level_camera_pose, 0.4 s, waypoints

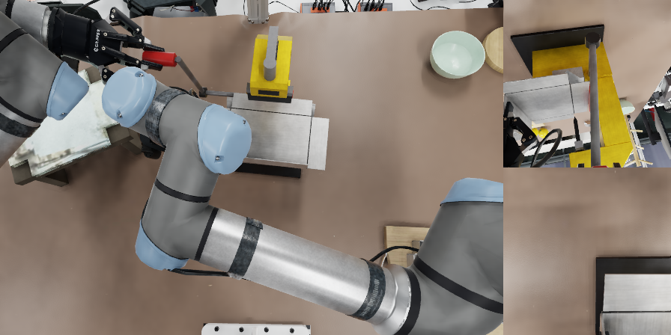R -83 655 181, 31 95 -1, 12 -2 99, 3. L -206 515 337, 88 48 -2, 11 -17 98, 28. Camera 833, -5 97 23, 100 5 0
R479664295531595499512498599003 L448629334588548498511483598028

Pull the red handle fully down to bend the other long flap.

R480655293531595499512498599032 L448629334588548498511484598029
